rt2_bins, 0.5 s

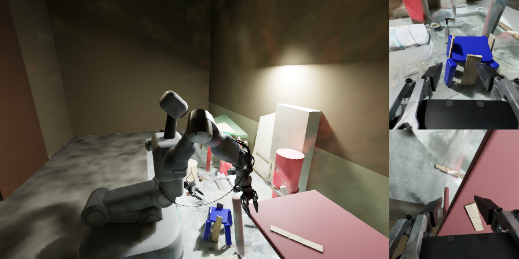R 358 -412 486, 17 -33 -93, 92 39 4, 60. L 244 76 250, 72 -43 -54, -49 -87 4, 61. Camera -134 -1059 1161, 26 92 -29, 96 -27 0

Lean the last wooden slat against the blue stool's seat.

0 160 93 129 87 111 165 103 128 128 128 128 128 128 98
